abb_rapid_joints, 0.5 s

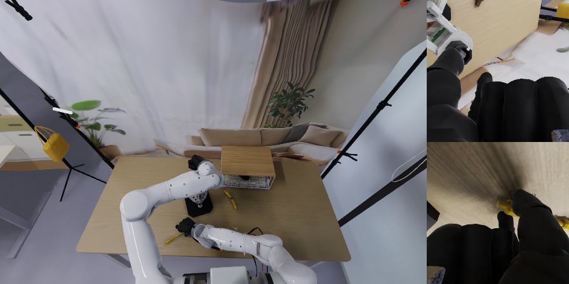R joints -55 -84 6 -75 -51 17 13, 345 209 14, -24 42 -88, -87 -50 0, 13, tips 6 -133 204, 13 -148 193, -20 -127 106, -7 -125 94, 13 -116 90. L joints -15 -67 12 -93 41 42 -79, 553 122 368, 1 24 -97, 95 30 9, 35, tips -21 131 208, -2 172 203, -19 130 105, -5 128 94, 12 123 87. Camera -52 61 1270, 67 -4 -74, -5 -100 1
T_ROB_R: MoveAbsJ [-55.0,-84.2,5.9,-75.3,-51.2,16.5,13.0], vmax, fine, tool0;
T_ROB_R: g_MoveTo 13.3;
T_ROB_R: Set_thumb [6.2,-133.2,203.7];
T_ROB_R: Set_index [13.3,-148.0,192.9];
T_ROB_R: Set_middle [-20.2,-127.4,106.3];
T_ROB_R: Set_ring [-6.6,-125.1,94.3];
T_ROB_R: Set_little [13.5,-116.0,89.7];
T_ROB_L: MoveAbsJ [-14.6,-66.6,11.7,-92.5,40.7,41.6,-78.7], vmax, fine, tool0;
T_ROB_L: g_MoveTo 34.7;
T_ROB_L: Set_thumb [-20.6,130.8,207.7];
T_ROB_L: Set_index [-2.0,171.9,203.4];
T_ROB_L: Set_middle [-19.2,129.8,105.3];
T_ROB_L: Set_ring [-4.6,128.4,93.9];
T_ROB_L: Set_little [12.0,122.6,87.5];

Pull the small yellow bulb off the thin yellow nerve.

T_ROB_R: MoveAbsJ [-52.5,-82.2,7.0,-83.0,-50.7,18.8,18.7], vmax, fine, tool0;
T_ROB_R: g_MoveTo 4.0;
T_ROB_R: Set_thumb [5.7,-132.7,204.0];
T_ROB_L: g_MoveTo 37.6;
T_ROB_L: Set_thumb [-20.2,130.9,207.7];
T_ROB_L: Set_index [-1.8,171.5,203.2];
